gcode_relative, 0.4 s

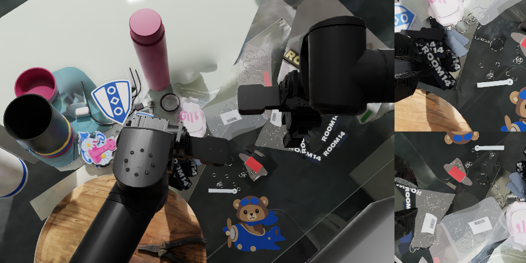R 269 -281 100, -1 1 -100, 79 -61 -1, 32. L 378 -32 53, 0 -1 -100, -69 73 0, 13. Camera 183 33 976, 22 -17 -96, -61 -79 0

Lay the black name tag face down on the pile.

T1 G91 G1 X0.0 Y-0.3 Z0.5 A0.0 B0.0 C0.0 S33.2
T2 G91 G1 X1.2 Y2.2 Z-1.9 A0.4 B-0.4 C-0.4 S0.0
